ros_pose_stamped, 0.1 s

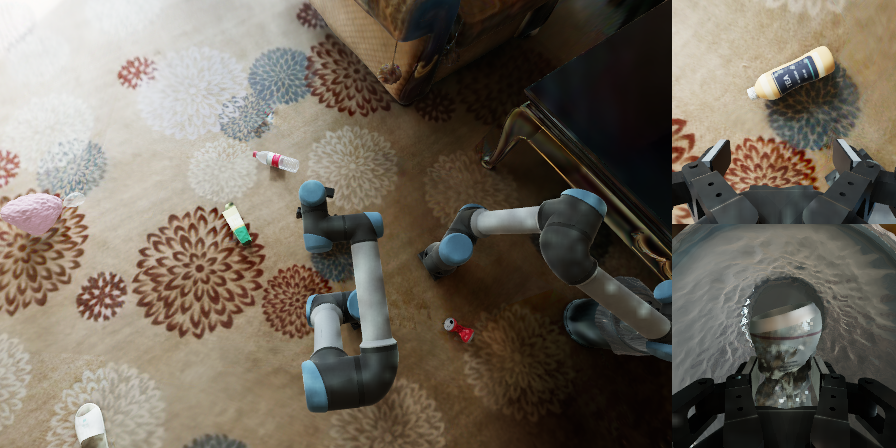R -533 -610 250, 1 0 -100, 100 5 1, 42. L 326 209 329, 1 -2 -100, -67 -74 1, 85. Camera -12 331 1455, 26 -15 -96, -50 -87 0
right_pose: {position: {x: -0.5325, y: -0.6105, z: 0.2495}, orientation: {x: 0.690, y: 0.723, z: 0.003, w: 0.004}}
right_gripper: {position: 0.0422}
left_pose: {position: {x: 0.3262, y: 0.2091, z: 0.3286}, orientation: {x: 0.934, y: -0.357, z: 0.006, w: 0.006}}
left_gripper: {position: 0.0849}

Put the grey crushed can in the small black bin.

right_pose: {position: {x: -0.5215, y: -0.6070, z: 0.1454}, orientation: {x: 0.690, y: 0.723, z: 0.026, w: 0.026}}
right_gripper: {position: 0.0023}
left_pose: {position: {x: 0.3262, y: 0.2091, z: 0.3285}, orientation: {x: 0.934, y: -0.357, z: 0.006, w: 0.006}}
